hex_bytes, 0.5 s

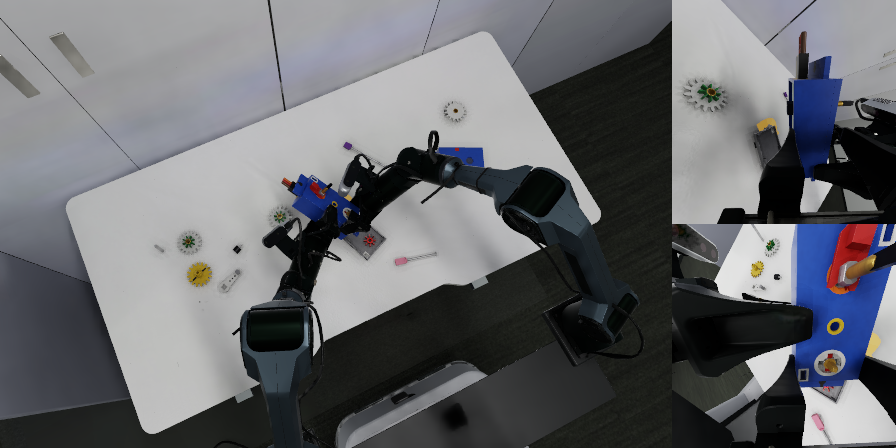R 57 1103 320, -54 80 -25, 26 44 86, 70. L -2 1075 308, 26 43 86, 55 -80 23, 58. Camera 1229, 2 96 27, 100 -2 0

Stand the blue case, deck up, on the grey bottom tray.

7F57FF8028057ED7FD7457FB7E778D8217F080069B
